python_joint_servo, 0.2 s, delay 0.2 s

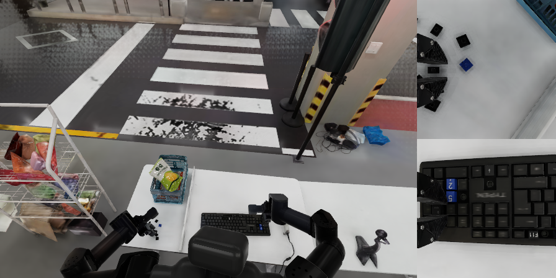R joints -69 -48 104 -84 -10 33 45, 450 -308 35, 4 0 -100, 100 5 4, 15. L joints -1 63 -28 -99 22 40 -32, 354 377 20, 23 -26 -94, -76 -65 0, 19. Camera -101 31 1332, 69 3 -72, 6 -100 2
right.servo_j([-1.206, -0.834, 1.809, -1.467, -0.177, 0.578, 0.781])
right.gripper.move(0.015)
left.servo_j([-0.024, 1.099, -0.488, -1.726, 0.391, 0.693, -0.552])
left.gripper.move(0.019)

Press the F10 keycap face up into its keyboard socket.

right.servo_j([-1.206, -0.833, 1.809, -1.466, -0.177, 0.578, 0.781])
right.gripper.move(0.000)
left.servo_j([-0.023, 1.097, -0.485, -1.728, 0.397, 0.699, -0.546])
left.gripper.move(0.000)
